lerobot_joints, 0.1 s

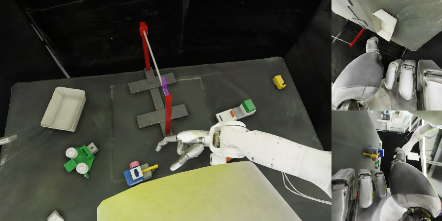R joints 52 -47 6 90 -53 18 4, 316 -3 82, -56 79 -25, -71 -31 63, 95, tips -64 -42 199, -65 -155 197, -27 -77 97, -7 -79 92, 11 -86 81. L joints 50 -87 19 84 -61 -9 -2, 477 497 164, 41 -39 -83, 71 70 2, 97, tips -63 41 195, -66 155 195, -27 78 98, -5 79 94, 13 86 84. Camera 171 32 800, 41 -7 -91, -17 -99 0
{"right_j1.pos": 52.2, "right_j2.pos": -46.9, "right_j3.pos": 5.5, "right_j4.pos": 90.1, "right_j5.pos": -52.7, "right_j6.pos": 17.5, "right_j7.pos": 4.1, "right_grip.pos": 100, "right_thumb_x.pos": -64.1, "right_thumb_y.pos": -42.2, "right_thumb_z.pos": 199.3, "right_index_x.pos": -64.7, "right_index_y.pos": -155.1, "right_index_z.pos": 197.4, "right_middle_x.pos": -27.2, "right_middle_y.pos": -76.9, "right_middle_z.pos": 96.6, "right_ring_x.pos": -7.5, "right_ring_y.pos": -79.2, "right_ring_z.pos": 91.6, "right_little_x.pos": 11.3, "right_little_y.pos": -86.3, "right_little_z.pos": 81.5, "left_j1.pos": 50.0, "left_j2.pos": -86.7, "left_j3.pos": 19.5, "left_j4.pos": 84.1, "left_j5.pos": -61.0, "left_j6.pos": -9.4, "left_j7.pos": -2.3, "left_grip.pos": 100, "left_thumb_x.pos": -62.6, "left_thumb_y.pos": 40.9, "left_thumb_z.pos": 195.1, "left_index_x.pos": -65.7, "left_index_y.pos": 155.2, "left_index_z.pos": 194.9, "left_middle_x.pos": -26.6, "left_middle_y.pos": 77.9, "left_middle_z.pos": 98.5, "left_ring_x.pos": -5.5, "left_ring_y.pos": 79.5, "left_ring_z.pos": 93.6, "left_little_x.pos": 12.5, "left_little_y.pos": 85.5, "left_little_z.pos": 84.1}

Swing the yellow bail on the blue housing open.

{"right_j1.pos": 52.1, "right_j2.pos": -45.1, "right_j3.pos": 4.9, "right_j4.pos": 88.0, "right_j5.pos": -52.0, "right_j6.pos": 18.9, "right_j7.pos": 4.9, "right_grip.pos": 100, "right_thumb_x.pos": -64.1, "right_thumb_y.pos": -42.2, "right_thumb_z.pos": 199.3, "right_index_x.pos": -64.7, "right_index_y.pos": -155.1, "right_index_z.pos": 197.4, "right_middle_x.pos": -27.2, "right_middle_y.pos": -76.9, "right_middle_z.pos": 96.6, "right_ring_x.pos": -7.5, "right_ring_y.pos": -79.2, "right_ring_z.pos": 91.5, "right_little_x.pos": 11.3, "right_little_y.pos": -86.3, "right_little_z.pos": 81.5, "left_j1.pos": 50.0, "left_j2.pos": -86.7, "left_j3.pos": 19.5, "left_j4.pos": 84.1, "left_j5.pos": -61.0, "left_j6.pos": -9.4, "left_j7.pos": -2.3, "left_grip.pos": 100, "left_thumb_x.pos": -62.6, "left_thumb_y.pos": 40.9, "left_thumb_z.pos": 195.1, "left_index_x.pos": -65.7, "left_index_y.pos": 155.2, "left_index_z.pos": 194.9, "left_middle_x.pos": -26.6, "left_middle_y.pos": 77.9, "left_middle_z.pos": 98.5, "left_ring_x.pos": -5.4, "left_ring_y.pos": 79.5, "left_ring_z.pos": 93.6, "left_little_x.pos": 12.5, "left_little_y.pos": 85.5, "left_little_z.pos": 84.1}
